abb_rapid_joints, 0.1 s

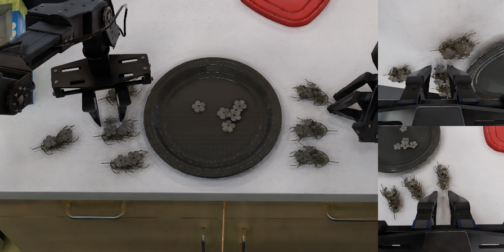R joints -4 55 4 84 43 -138, 502 -195 18, 35 65 -67, 88 -48 0, 21. L joints -13 59 -25 -2 65 -25, 473 177 17, -20 1 -98, 22 -97 -5, 31. Camera -1 -1 852, 48 5 -88, 3 -100 -4
T_ROB_R: MoveAbsJ [-4.2,54.8,4.4,83.7,43.1,-138.0], vmax, fine, tool0;
T_ROB_R: g_MoveTo 20.6;
T_ROB_L: MoveAbsJ [-12.8,58.8,-24.8,-1.6,64.6,-24.6], vmax, fine, tool0;
T_ROB_L: g_MoveTo 30.6;

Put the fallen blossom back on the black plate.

T_ROB_R: g_MoveTo 19.8;
T_ROB_L: g_MoveTo 12.3;
